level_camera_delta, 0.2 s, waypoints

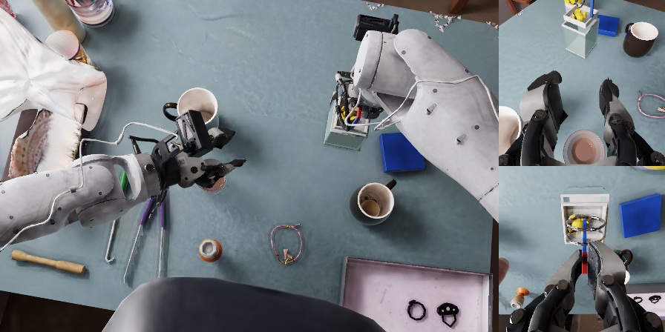R 204 843 321, 4 98 18, 98 0 -19, 5. L -28 851 233, 88 31 36, 38 -1 -93, 38. Camera 1039, 0 97 23, 100 0 0

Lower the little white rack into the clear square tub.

R501535504500500501495 L500500500500500500501
